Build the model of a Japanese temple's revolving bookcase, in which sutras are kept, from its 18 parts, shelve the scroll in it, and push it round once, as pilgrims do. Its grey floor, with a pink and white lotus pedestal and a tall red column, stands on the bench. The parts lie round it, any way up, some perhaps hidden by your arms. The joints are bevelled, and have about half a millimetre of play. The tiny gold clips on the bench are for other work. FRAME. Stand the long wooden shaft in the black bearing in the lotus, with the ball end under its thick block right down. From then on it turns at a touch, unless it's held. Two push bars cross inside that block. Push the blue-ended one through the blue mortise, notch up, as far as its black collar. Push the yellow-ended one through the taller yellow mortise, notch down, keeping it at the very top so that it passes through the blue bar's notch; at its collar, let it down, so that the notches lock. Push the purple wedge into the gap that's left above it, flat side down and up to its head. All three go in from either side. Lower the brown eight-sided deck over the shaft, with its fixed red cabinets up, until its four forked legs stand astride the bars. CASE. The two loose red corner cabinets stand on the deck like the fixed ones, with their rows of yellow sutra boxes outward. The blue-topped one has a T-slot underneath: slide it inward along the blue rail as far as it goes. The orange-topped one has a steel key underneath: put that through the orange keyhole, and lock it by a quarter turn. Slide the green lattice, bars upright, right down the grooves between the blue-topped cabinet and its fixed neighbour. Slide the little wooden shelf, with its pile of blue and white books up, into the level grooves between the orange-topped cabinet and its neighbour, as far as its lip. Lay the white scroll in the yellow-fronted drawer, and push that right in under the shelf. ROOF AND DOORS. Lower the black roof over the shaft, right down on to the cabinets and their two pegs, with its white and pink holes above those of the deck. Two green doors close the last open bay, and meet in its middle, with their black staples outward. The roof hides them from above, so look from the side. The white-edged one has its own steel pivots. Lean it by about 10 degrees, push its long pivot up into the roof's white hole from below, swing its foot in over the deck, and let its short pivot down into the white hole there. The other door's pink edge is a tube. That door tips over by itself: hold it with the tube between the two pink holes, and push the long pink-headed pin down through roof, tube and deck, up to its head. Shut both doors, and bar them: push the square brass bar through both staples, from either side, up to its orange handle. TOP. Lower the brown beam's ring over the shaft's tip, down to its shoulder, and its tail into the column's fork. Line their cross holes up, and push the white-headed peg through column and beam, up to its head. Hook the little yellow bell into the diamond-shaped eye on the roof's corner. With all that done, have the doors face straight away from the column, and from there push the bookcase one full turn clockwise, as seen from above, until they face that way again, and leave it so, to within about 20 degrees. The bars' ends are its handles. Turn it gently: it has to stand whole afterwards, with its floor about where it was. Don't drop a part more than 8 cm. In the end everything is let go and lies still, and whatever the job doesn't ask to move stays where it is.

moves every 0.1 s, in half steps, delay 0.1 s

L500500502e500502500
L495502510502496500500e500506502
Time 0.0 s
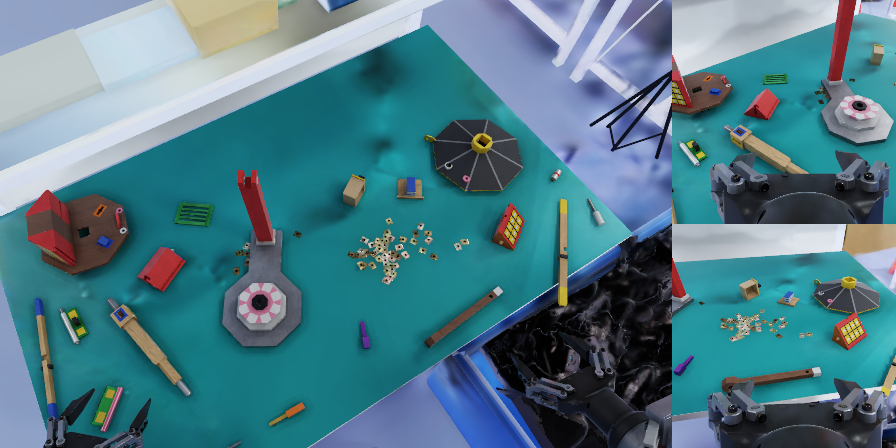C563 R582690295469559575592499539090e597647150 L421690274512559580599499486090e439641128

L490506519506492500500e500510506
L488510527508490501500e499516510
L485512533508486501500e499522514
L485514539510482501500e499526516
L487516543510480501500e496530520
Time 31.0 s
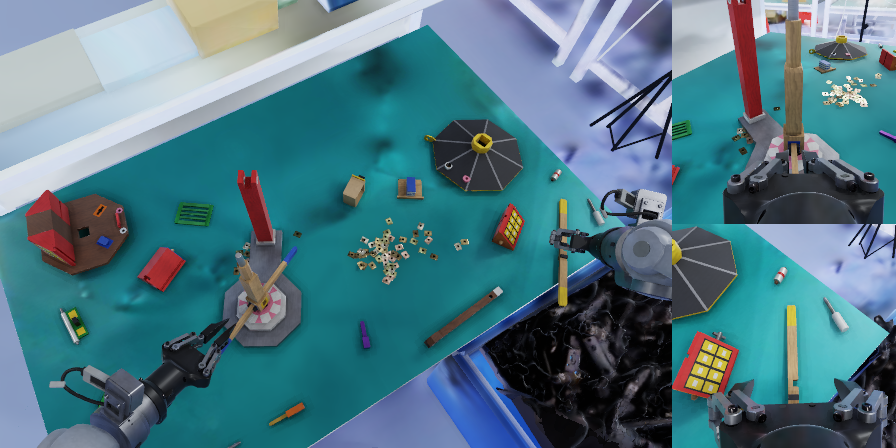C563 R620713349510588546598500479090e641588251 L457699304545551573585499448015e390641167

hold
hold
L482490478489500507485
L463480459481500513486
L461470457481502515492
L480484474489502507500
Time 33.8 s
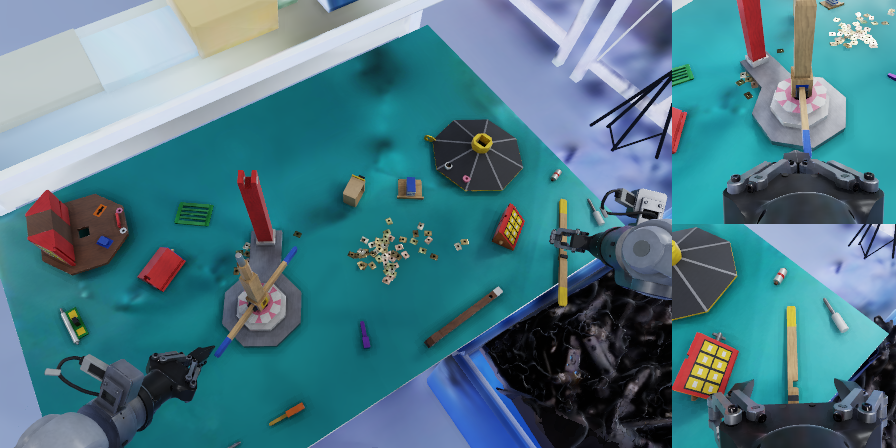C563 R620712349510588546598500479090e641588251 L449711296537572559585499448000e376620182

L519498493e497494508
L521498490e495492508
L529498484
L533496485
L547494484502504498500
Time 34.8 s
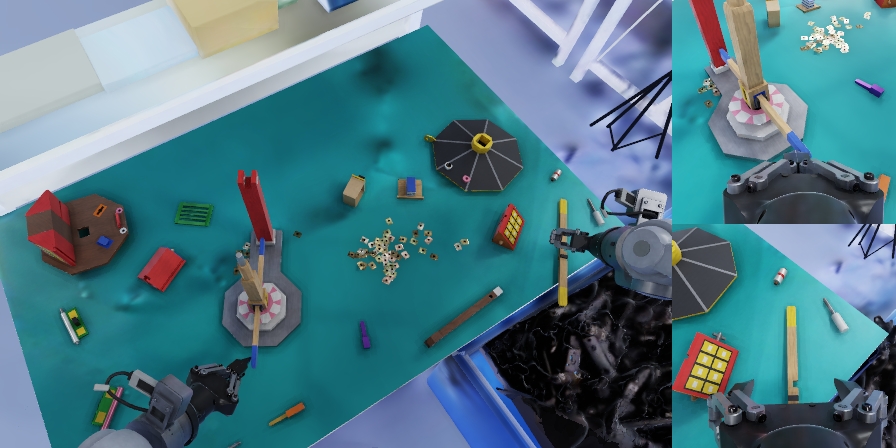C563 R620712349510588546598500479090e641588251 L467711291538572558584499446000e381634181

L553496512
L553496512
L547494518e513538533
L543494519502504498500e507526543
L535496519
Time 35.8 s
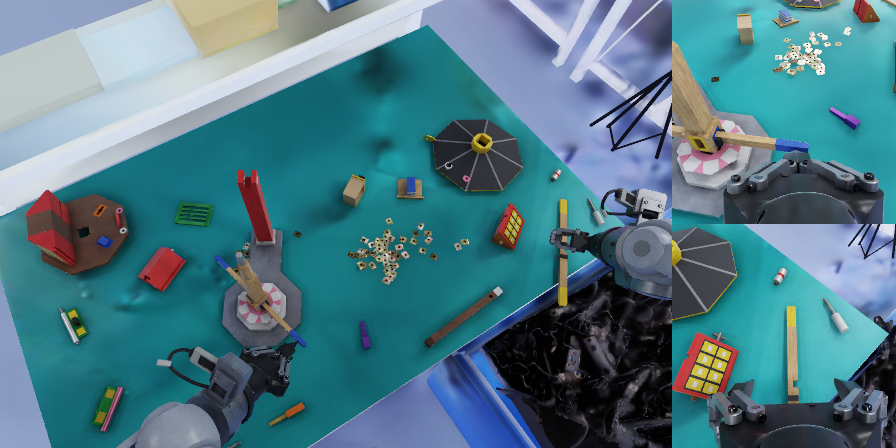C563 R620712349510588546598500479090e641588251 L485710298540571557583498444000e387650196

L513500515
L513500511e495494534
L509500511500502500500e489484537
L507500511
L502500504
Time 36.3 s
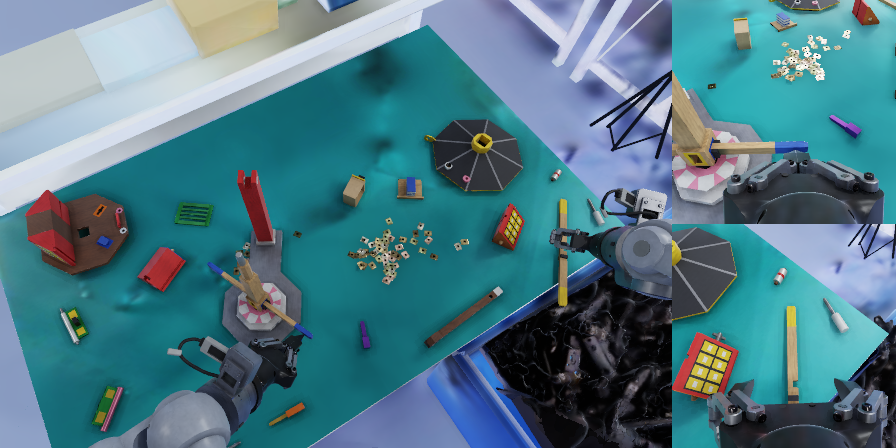C563 R620712349510588546598500479090e641588251 L488710301540571557582499443000e386649203

L500500494e485476517
L489484481e471452512
L482468474
L482460471
L482460471
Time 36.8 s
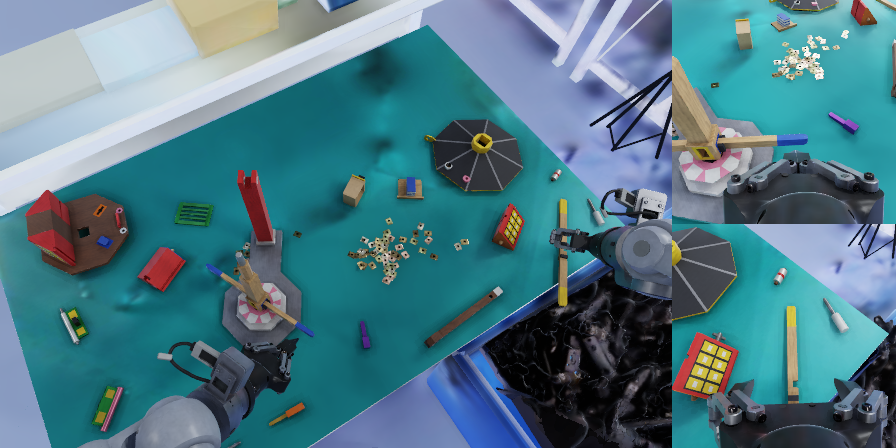C563 R620712349510588546598500479090e641588251 L485707298541572557582498443000e382642205

L489476481e480458498
L498490494e491478507
hold
hold
hold
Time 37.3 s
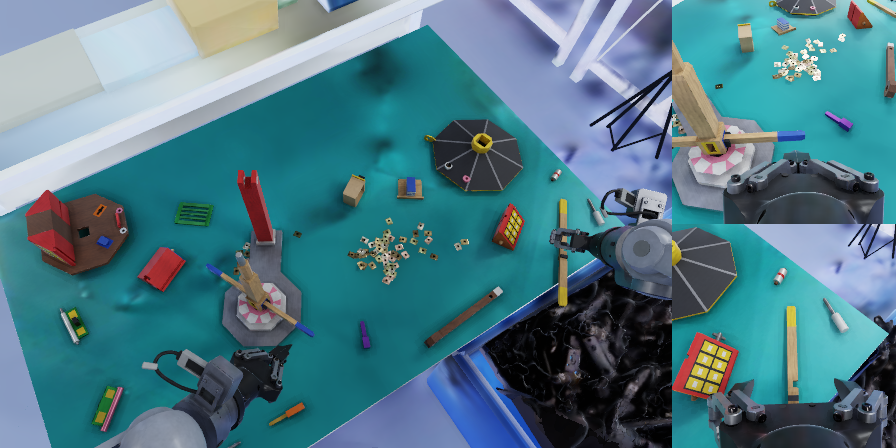C563 R620712349510588546598500479090e641588251 L483703295541571557582499443000e378633203

hold
L479482490
L453466482500504500500
L439458479502506500500
L439460479
L442462475500504500500
L442460477500506500500
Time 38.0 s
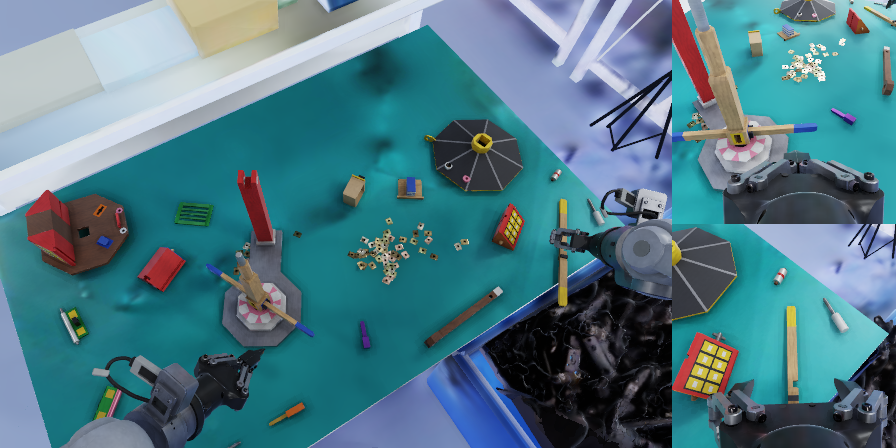C563 R620712349510588546598500479090e641588251 L472695291543570556581498441000e373611196

L437462479
L439462479500504500500
L442462477500506500500
L437462479
L435464479500504502500
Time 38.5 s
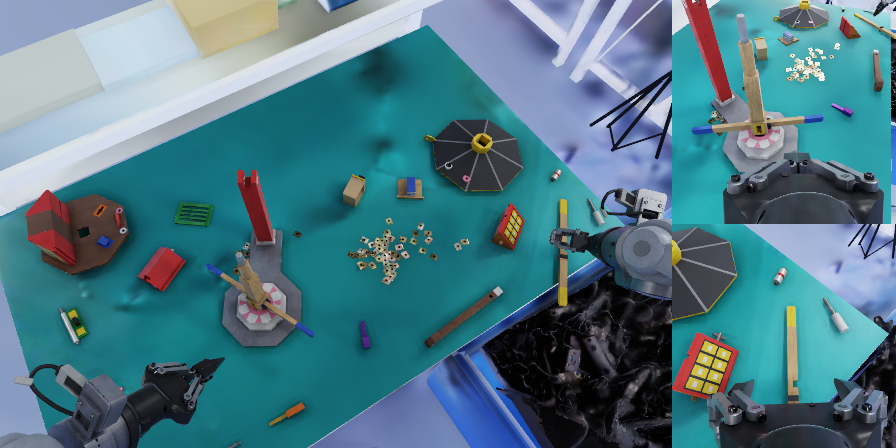C563 R620712349510588546598500479090e641588251 L458684285547570555578497437000e376580188

L435462479
L457480491
R495498484490500501460 L459478489500502500500e531446488
R493496467480500504460 L453468480e541434485
R493492467480500504460 L433470481500502502500
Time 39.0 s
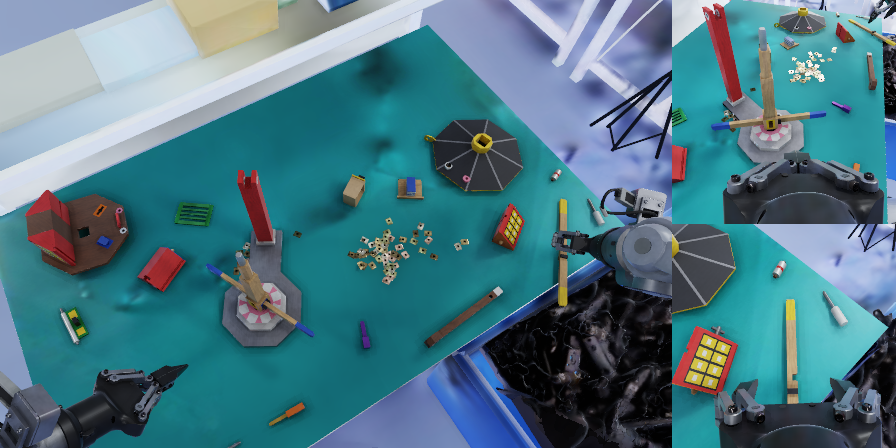C563 R619713347509591541598500479071e641587251 L446676281549569553576497435000e384561181

R498494480488500503466 L459480489
R495498484490500501478 L465482491500502500500
R495498482490500503488 L471482490
R495496484490500503500 L465484491
R499498486492500501500e491482509 L475486492
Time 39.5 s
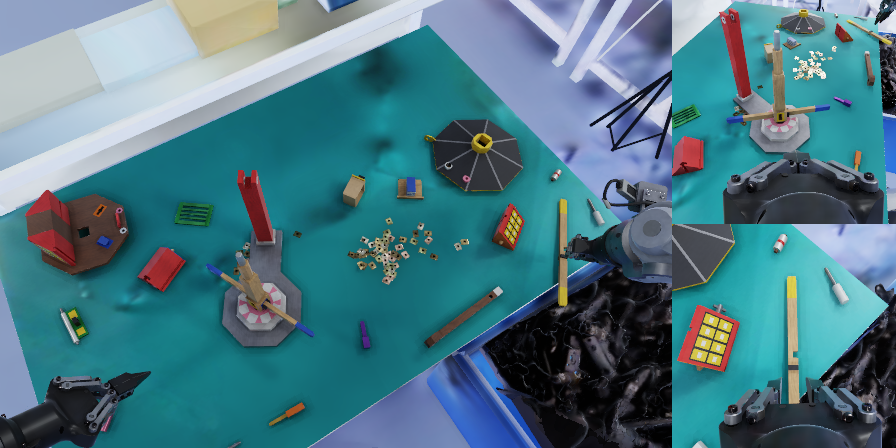C563 R618712341506595530598500479027e641585251 L437670278550569552574497433000e392551177

R499500488494500502500e489480511 L480488494500502500500
R499498490494500502500 L484490497
R501500490 L484492497
R500498494496500500500 L486494495
R499500492e491484511 L488494495
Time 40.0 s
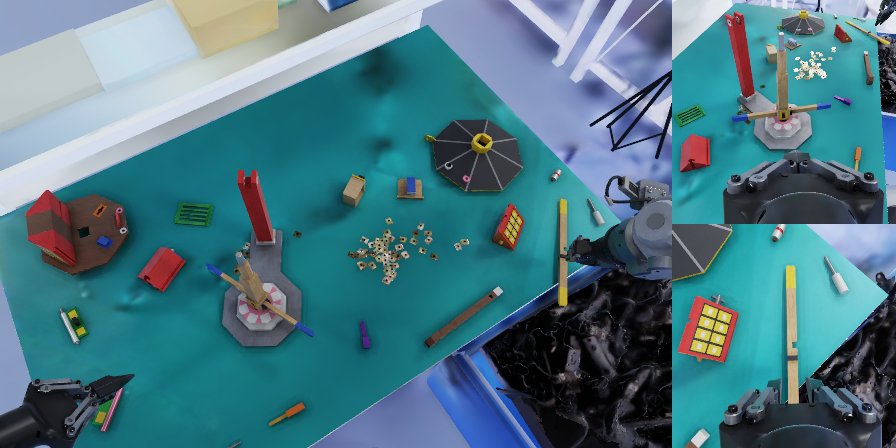C563 R617711338505597525598500478027e639582253 L433668276551569552574497433000e394549176

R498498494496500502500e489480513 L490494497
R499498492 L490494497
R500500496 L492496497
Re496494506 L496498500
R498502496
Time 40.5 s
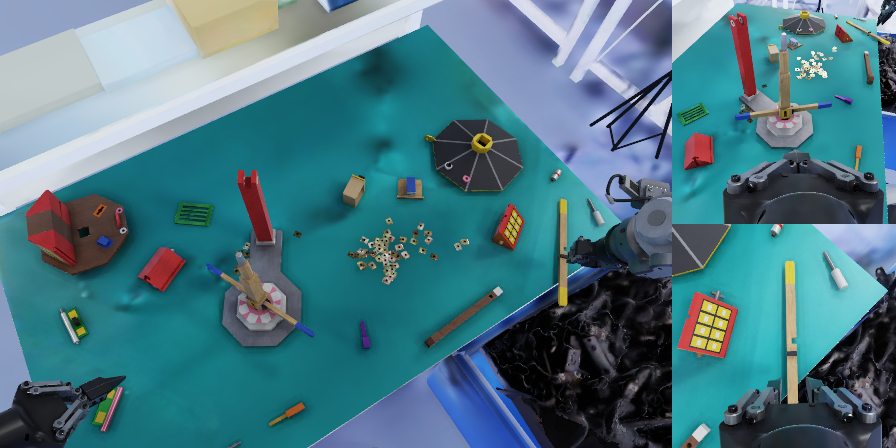C563 R617711337505597523598500478027e638580254 L431666276551569552574497433000e396548175

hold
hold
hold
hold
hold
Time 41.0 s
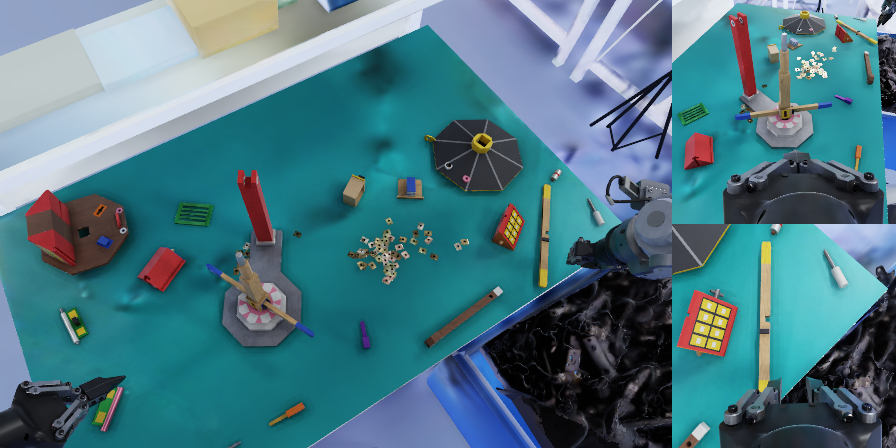C563 R617711337505597523598500478027e637579254 L431666276551569552574497433000e396548175

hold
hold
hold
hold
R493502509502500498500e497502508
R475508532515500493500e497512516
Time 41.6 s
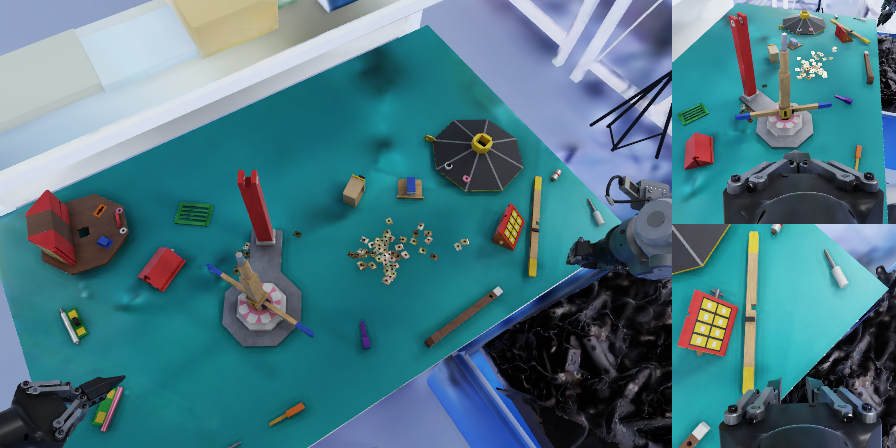C563 R617711337505597523598500478027e637580255 L431666276551569552574497433000e396548175

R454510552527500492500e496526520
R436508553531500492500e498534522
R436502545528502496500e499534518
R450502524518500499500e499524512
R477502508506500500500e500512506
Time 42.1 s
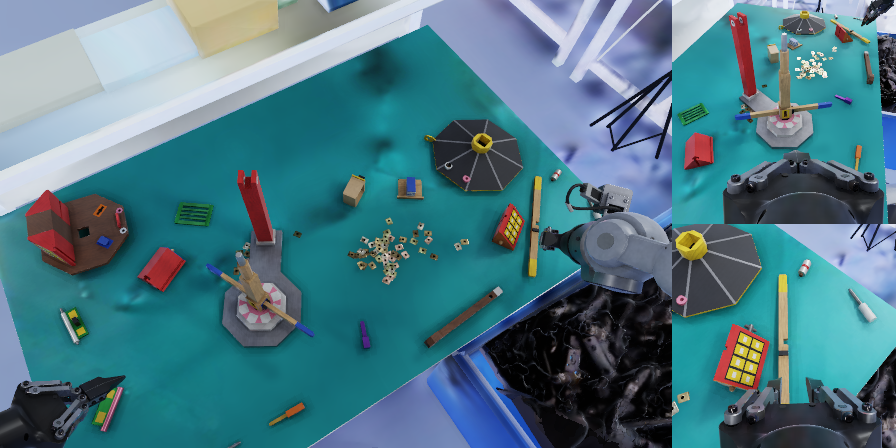C563 R606712349511589545597500476027e637585259 L431666276551569552574497433000e396548175

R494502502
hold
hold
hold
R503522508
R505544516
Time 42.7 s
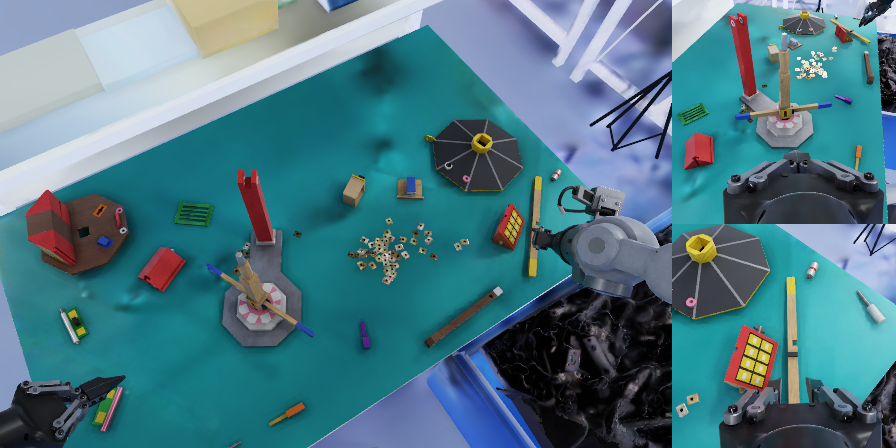C563 R604713350511588546597500476027e636587260 L431666276551569552574497433000e396548175

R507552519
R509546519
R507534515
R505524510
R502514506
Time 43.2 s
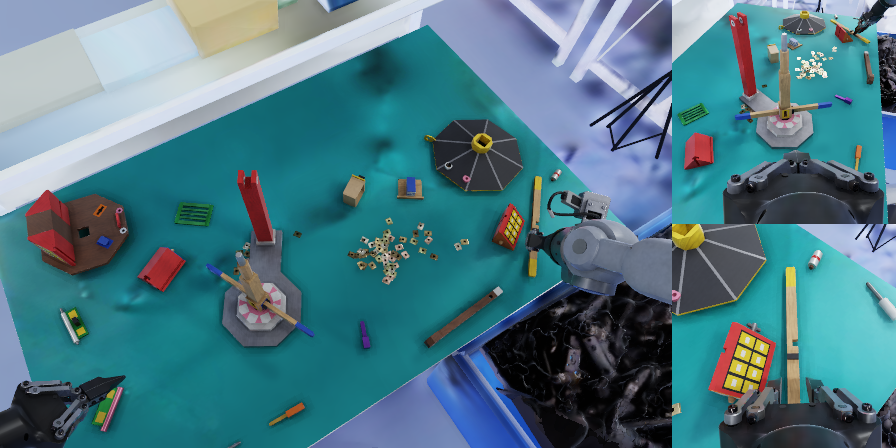C563 R606723354511588546597500476027e632590267 L431666276551569552574497433000e396548175

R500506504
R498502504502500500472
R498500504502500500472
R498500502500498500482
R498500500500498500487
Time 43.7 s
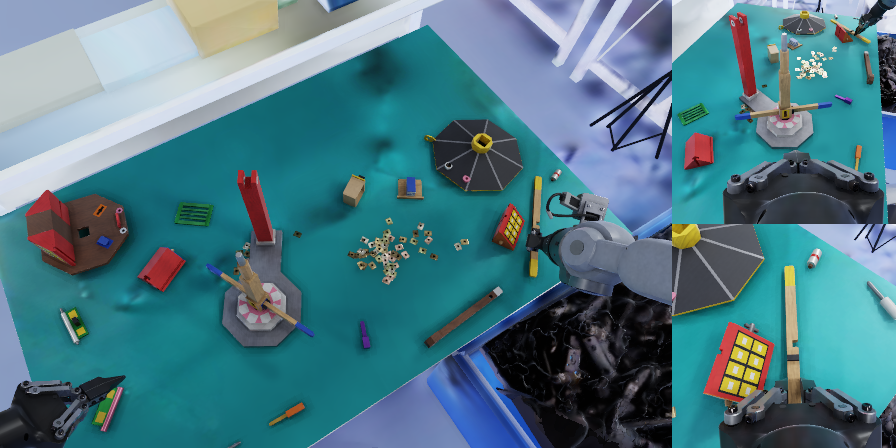C563 R606724355511588546597500476013e631591268 L431666276551569552574497433000e396548175

R498500500500500500487
R498500500500500500487
R498490500
R498478500
R502448502
R502426500
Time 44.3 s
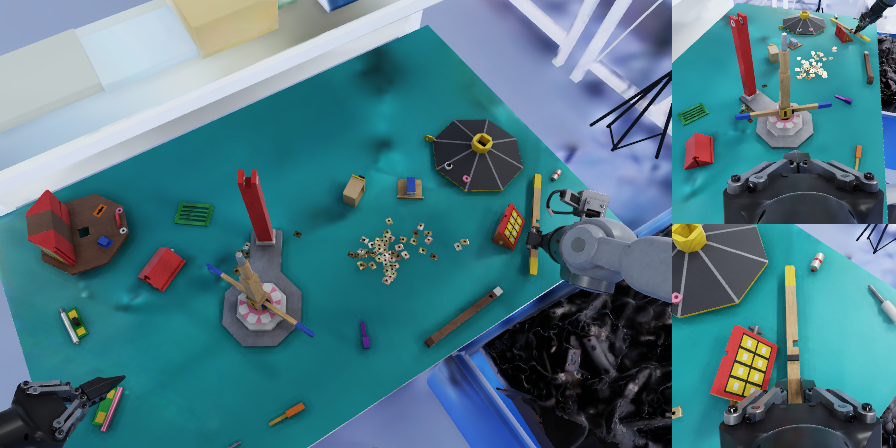C563 R606721355511588546597500476013e632590267 L431666276551569552574497433000e396548175

R500446502
R498480502
R502502496
R504500498
R504500498
R504500498
hold
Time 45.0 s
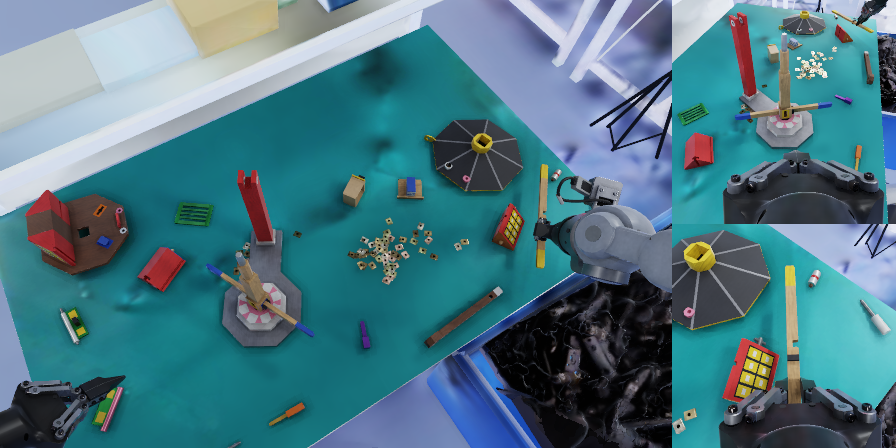C563 R605713355511588546597500476013e634586263 L431666276551569552574497433000e396548175

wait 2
R476484504504502502490
R451466508506502506490
R433456511507500509490
R431456509507500509490 L525510512500500494522
R428460502507498509490 L550520524501498486522
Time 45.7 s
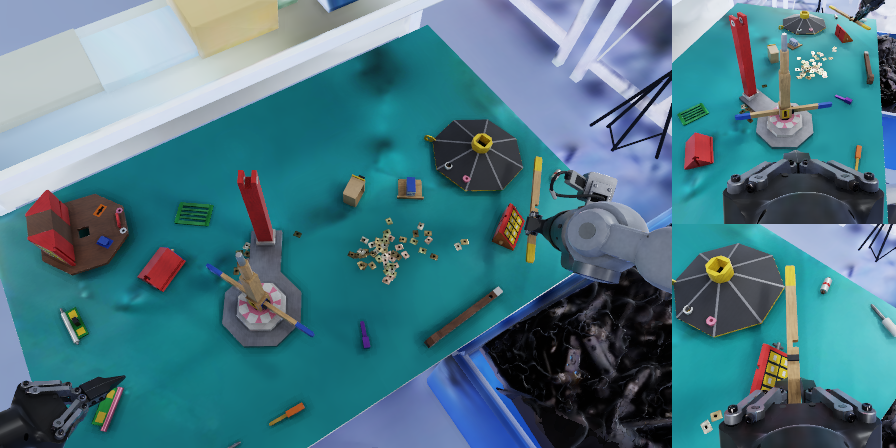C563 R598707356509587549597504475013e634585262 L431666276551568552574496433002e395548175

R428460502507498509490 L568524529501496482519
R454476500504498504490 L543516515501498490505
R452478498504496506490 L545514514499498488500
R440476495503496508490 L555518520499494484500
R424470492505494508490 L570522524500494480500
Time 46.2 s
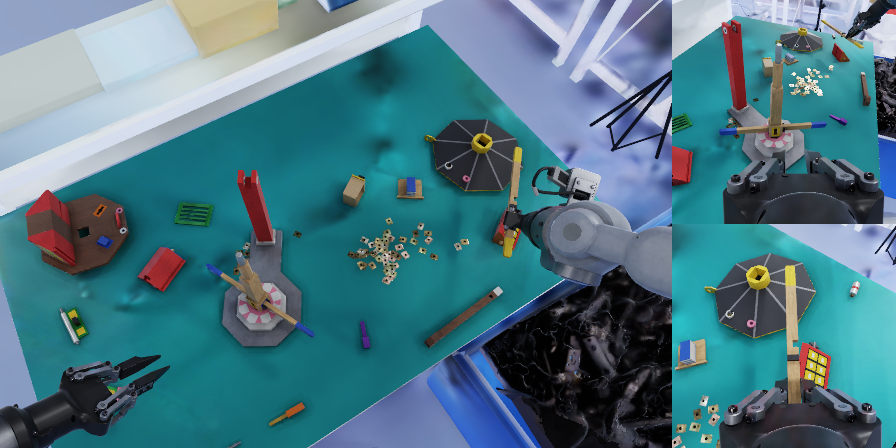C563 R584700356503585553597511477013e634584263 L443671282557562555575488435022e386558180

R452480496504496504490 L543514511499498488500
R451484490504494506490 L545510510499496488500
R441482489503492508490 L557514517497490484500e474548528
R423478484503490510490 L577516516496490478500
R452484492504494506490 L546510508499496486500
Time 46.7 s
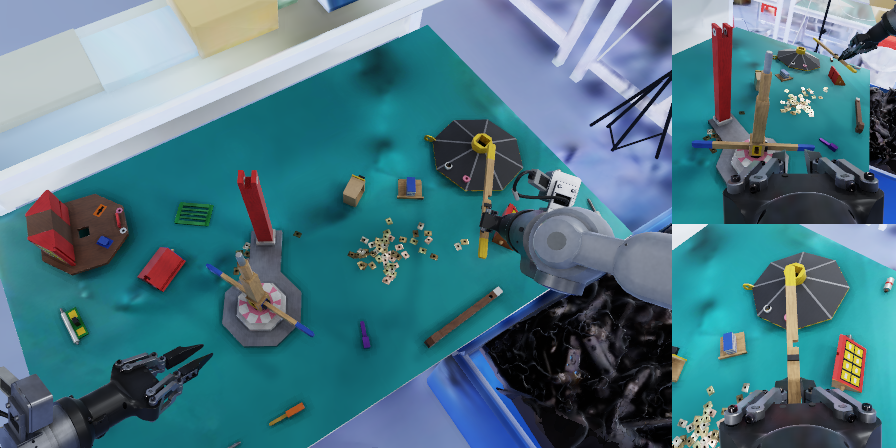C563 R570695353496583555597517482013e633583264 L457675287561554558577477440022e379572185

R451488488504494506490 L542508505497494486500
R439488483503492508490 L549512512495488484500
R422488476503488508490 L567512509494488477500
R424490472503486508490 L564510507492488477500
R422492470501486510490 L556510506492486479500
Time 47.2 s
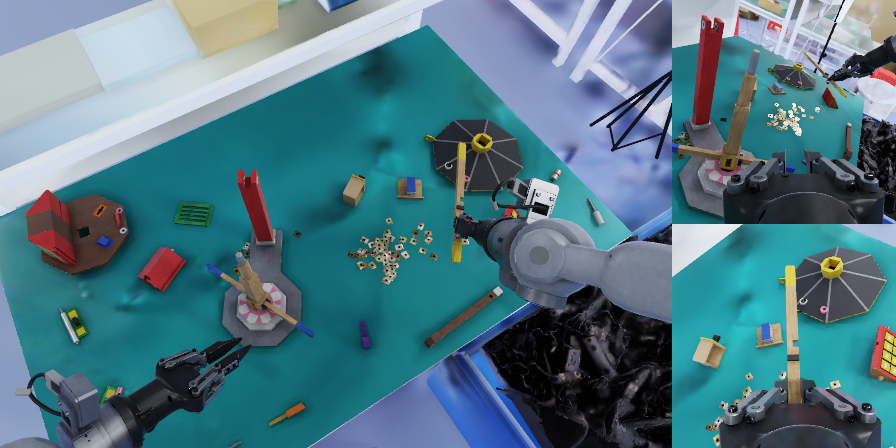C563 R556692349487581557597524489013e632582265 L470677290564546562577463448022e374587190

R426492468501486510490 L554508504491486481500
R426492466501486510490 L552506502491488481500
R429494464501486510490 L548504502489488481500
R429496464501486512490 L544506501489486481500
R429496462501486512490 L542504501489484481500
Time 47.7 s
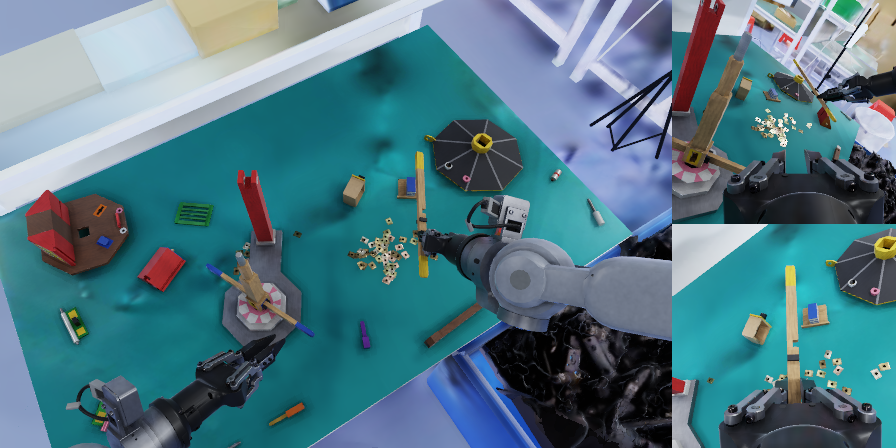C563 R539690342473578556595532501013e630583268 L482678293563540566575447461022e372604194

R431496458501484510490 L538506497487484481500
R431494458501484510490 L536504497487486483500
R433494457501486512490 L532506497487486483500
R433494455501486512490 L530504496487486483500
R436496451499484512490 L529506494485486485500
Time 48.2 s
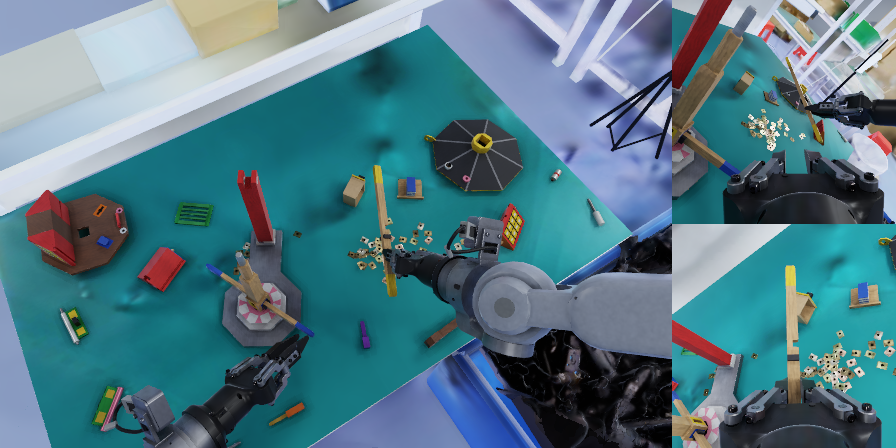C563 R522688332459574553590541513013e628584271 L490679293560538571570433477022e373618196

R436494451499484512490 L527504494485486485500
R438494451499486512490 L525504492485486485500e514548495
R442494453499486512490 L521506492485488487500e515544491
R463496467499490508490 L514502495491492489500
R472496474500492506490 L508502497493494491500
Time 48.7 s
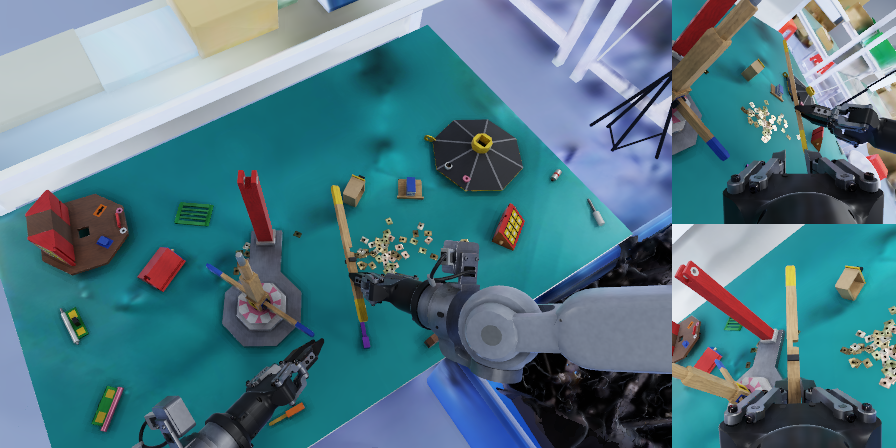C563 R508687321446570547584550523013e625586274 L496681292556539573563423493022e376629196

R470494474500492506490 L506504496493492493500
R470494474500494506490 L506504496492492495500
R476494478500494506490 L510502495494496496500
R479496480500494506490 L506502494494496496500
R483498487 L504504494494496496500
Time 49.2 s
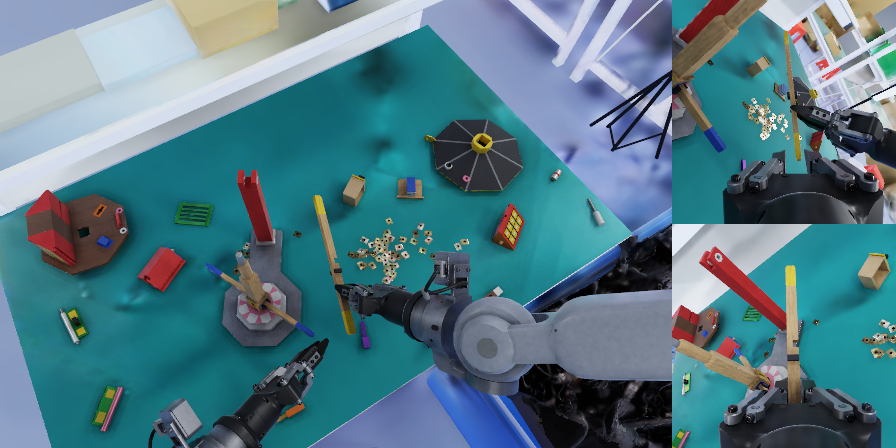C563 R503686316440567544580554527013e625587276 L498681292554540574559419501022e378633196

R487498489500498502490 L504504494496498496500
R487498489500496502490 L504504496496498498500
R489498489 L502502496
R487498489500496504490 L502502496496498498500
R487498489 L502502496
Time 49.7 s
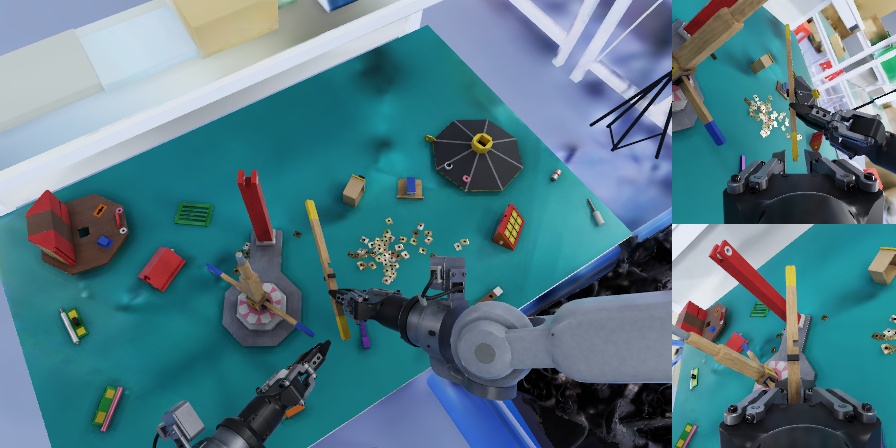C563 R500685314438566543578555529013e624588276 L498681291554541574557418504022e378634196

R493500493
R494498496
R496498498
R496498498
hold
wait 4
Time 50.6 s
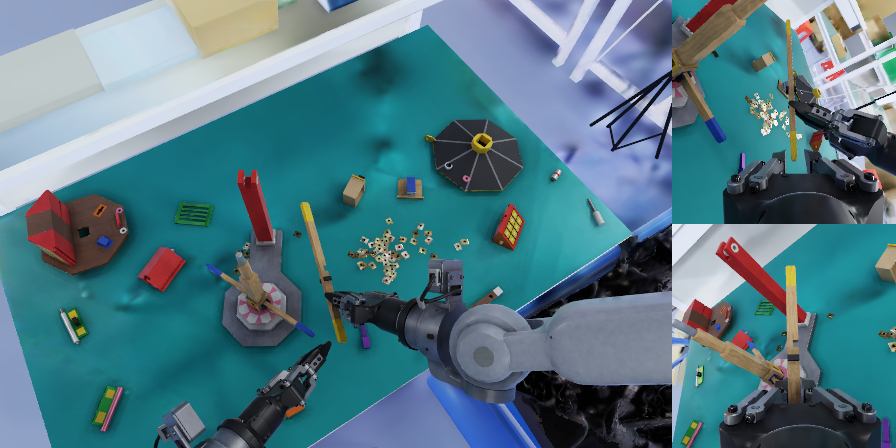C563 R499685312437565542577556530013e624588277 L499682291554542574556418505022e379635196

L511508517
L518514528
L512512527
L508510521
L510512521
L510510521
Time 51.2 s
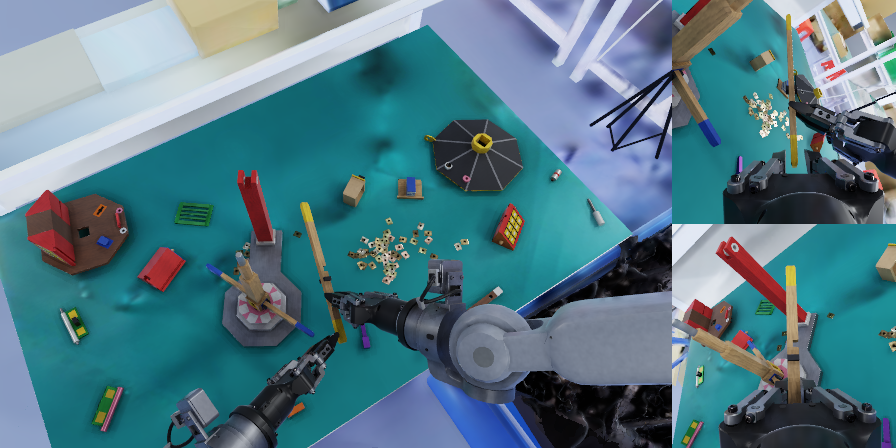C563 R499685312437565542577556530013e624588277 L502684296554542573556417506022e382642199

L507508517
L505506512
L505506512
L505506512
L505506510
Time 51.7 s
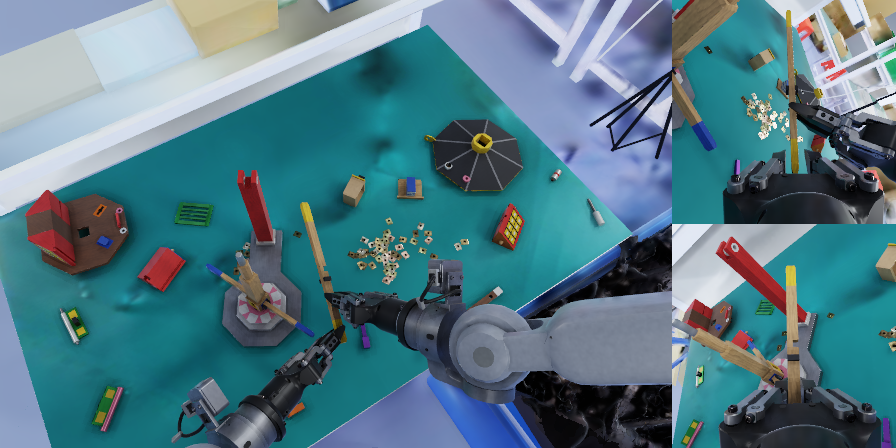C563 R499685312437565542577556530013e624588277 L504686299554542573556417506022e384647201

L503504508
L502504506
L502502506
L500502504500500500479
L500500504500500500479
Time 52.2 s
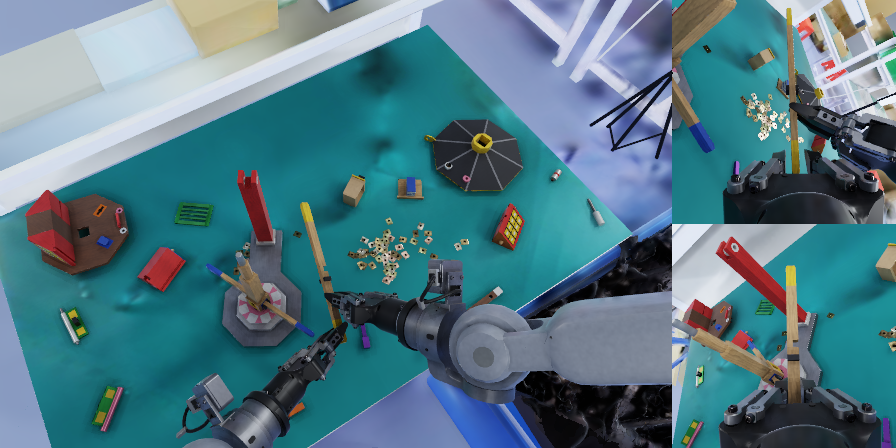C563 R499685312437565542577556530013e624588277 L505687300554542573556417506018e385648202

L500500502500500500487
L500500502500500500494
L500498502500500500494
L500498502500500500494
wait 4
R500500500500500500514
R500500500500500500510
R500500500500500500508
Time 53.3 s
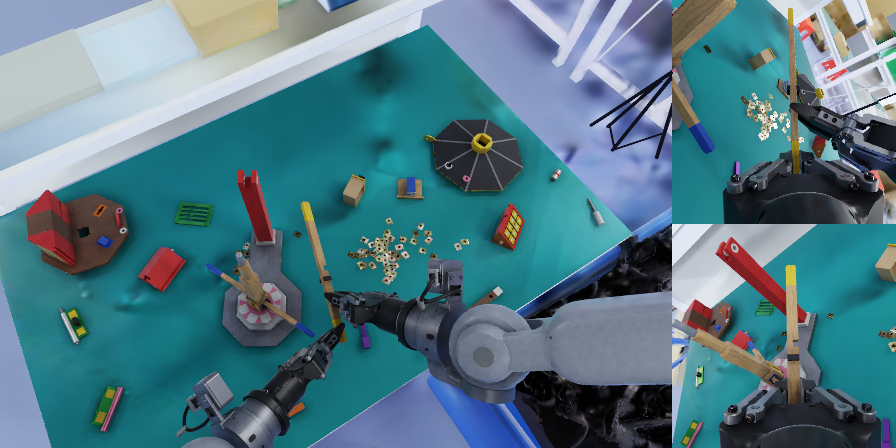C563 R499685312437565542577556530018e624588277 L505687300554542573556418506008e385649202

hold
hold
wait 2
R513488491
R525474484
R546454474
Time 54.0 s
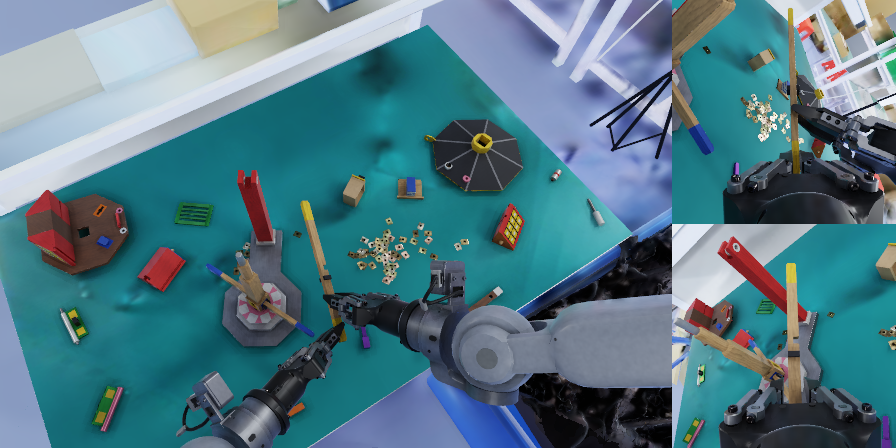C563 R500684311436565542577556530023e626588274 L505687301553542574556418506008e385649202

R559440465
R538458477
R511484493
hold
hold
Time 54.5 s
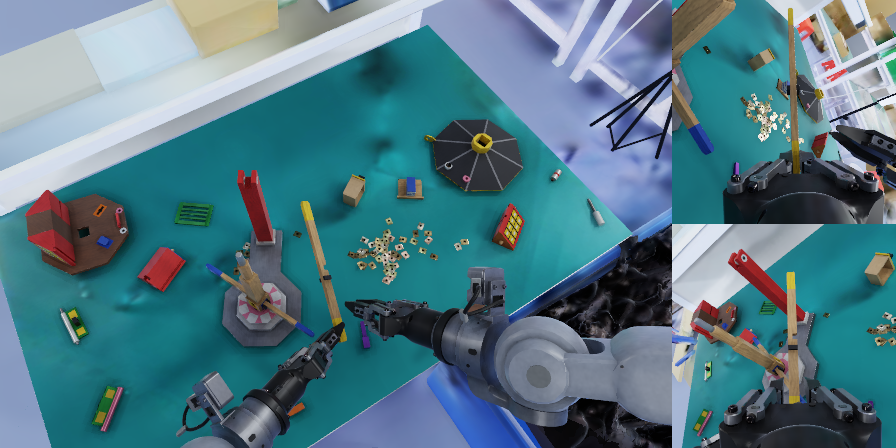C563 R508675306436565542577556530023e636585260 L505687301554542573556418506008e385649202

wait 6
R499498492504492498500e500492498
R497496466515474491500e497470492
R501498434522456482500e495448486
R513504413524448476500e494436477
R523508418522452478500e494438471
R523510442511468483500e496458478
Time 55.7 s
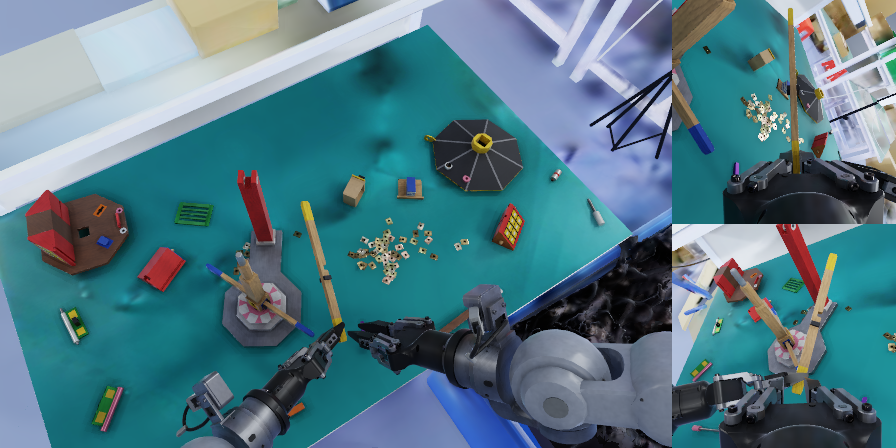C563 R509675293433567532569539561023e635577257 L505687301554542573556418506008e385649202

R512506475505488492500e497480490
R502500494
hold
hold
hold
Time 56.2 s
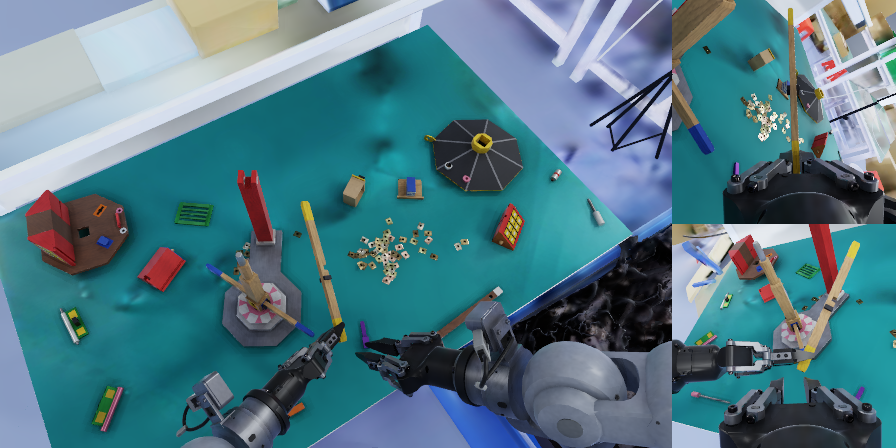C563 R512676288434569529565533569023e635572254 L505687301554542573556418506008e385647202

L498502496502504504494e494492500
L493506481509514515493e480468500
L483512463520530528494e462432499
L471528437523544540493e450398496
L451548412520552550494e449374488
L430564390514556555493e456358478
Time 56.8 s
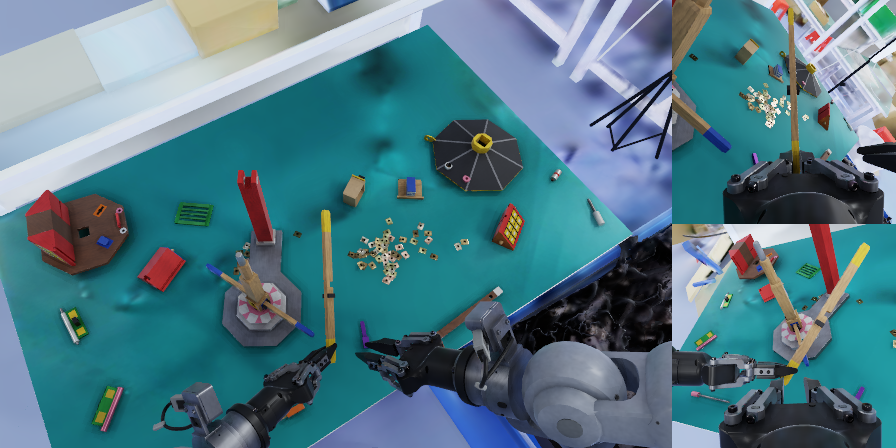C563 R512676288434569529565533569023e635572254 L501691290561546565572433480008e378633201

L406576374504556556493e468350467
L384578366494552556494e483352459
L372570369488544551494e496364454
L375556382487532543494e508386452
L397538406487522533494e511414459
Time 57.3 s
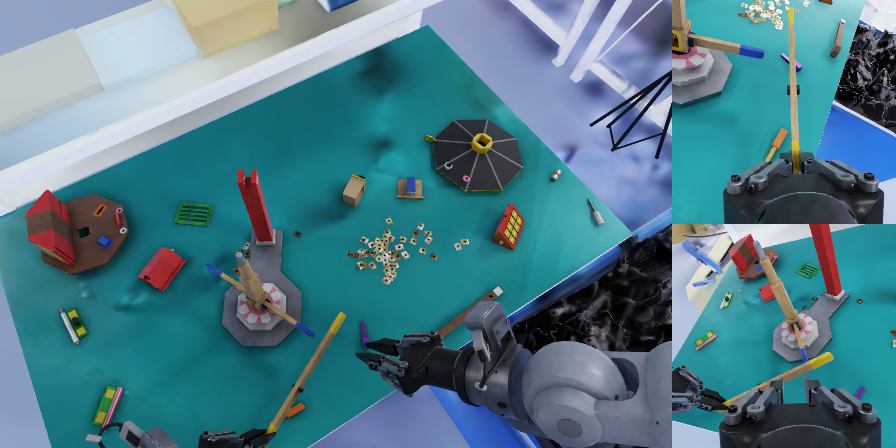C563 R512676288434569529565533569023e635572254 L474709258556575536577469444008e372599192

L435520439490512521494e510448475
L474506478495504508494e505480488
L496500496
hold
hold
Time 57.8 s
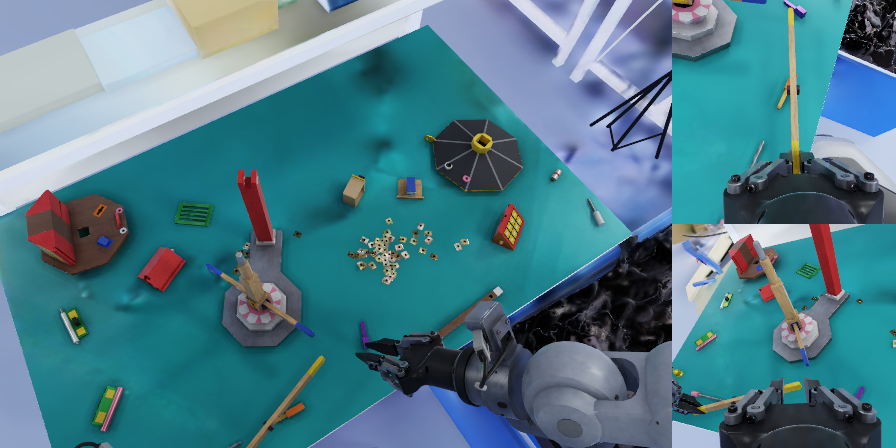C563 R512676288434569529565533569023e635572254 L463713248549583527576475440008e374588186

hold
L433500531507496515494e508476481
L305486585519484538494e527436440
L266474596523478544494e536428425
L359480555514486525494e522464456
L467492513504498506494
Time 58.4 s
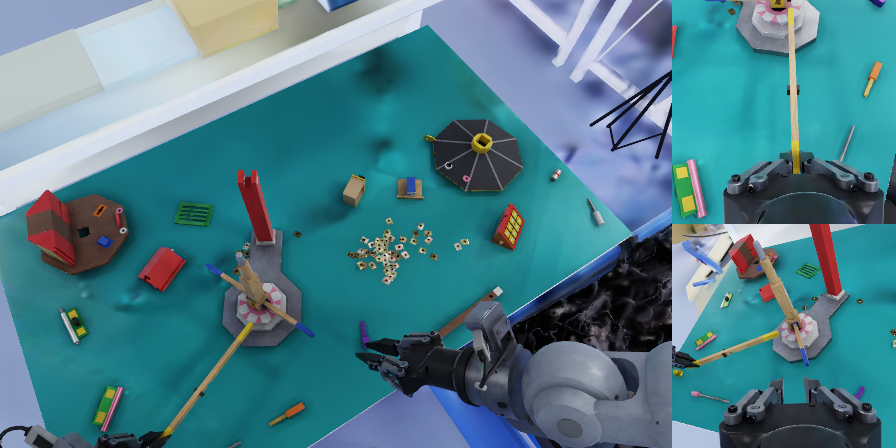C563 R512676288434569529565533569023e635572254 L432710261528587540584498446008e378579178

hold
hold
hold
hold
L507500517
L512502531502502500494
